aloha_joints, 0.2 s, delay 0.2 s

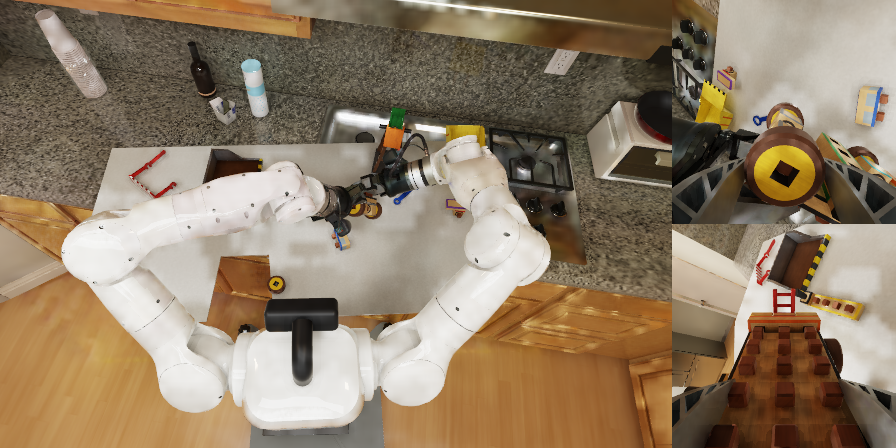R joints -126 56 94 -80 131 41 72, 446 -129 227, 4 86 -51, 39 -48 -79, 78. L joints -52 -62 19 -109 -33 5 -50, 385 -115 270, 38 -48 -79, -20 79 -57, 51. Camera -117 -39 1085, 48 -3 -88, -3 -100 2
[-0.913, -1.075, 0.326, -1.907, -0.580, 0.089, -0.873, 0.59, -2.191, 0.984, 1.642, -1.404, 2.291, 0.722, 1.264, 0.89]

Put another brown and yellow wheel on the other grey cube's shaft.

[-0.913, -1.075, 0.329, -1.907, -0.574, 0.091, -0.874, 0.76, -2.191, 0.986, 1.640, -1.402, 2.291, 0.723, 1.266, 0.42]
